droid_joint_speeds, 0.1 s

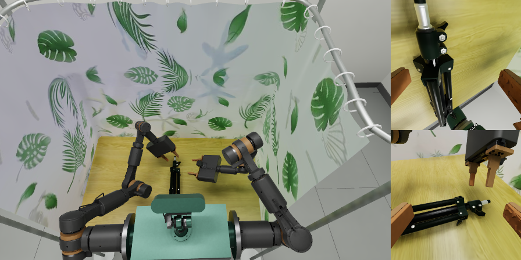R joints 22 119 -88 -101 131 -71 11, 383 -39 176, 27 90 -35, 96 -28 1, 72. L joints -132 -118 100 -77 -30 120 -38, 476 79 113, -28 -55 -79, 2 -82 57, 71. Camera -158 -48 1303, 57 -1 -82, -2 -100 0

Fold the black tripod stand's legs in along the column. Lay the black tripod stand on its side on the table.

[0.00, 0.00, 0.00, 0.00, 0.00, 0.00, 0.00, 0.00, -0.05, -0.08, 0.00, -0.07, 0.00, 0.11, -0.14, 0.00]
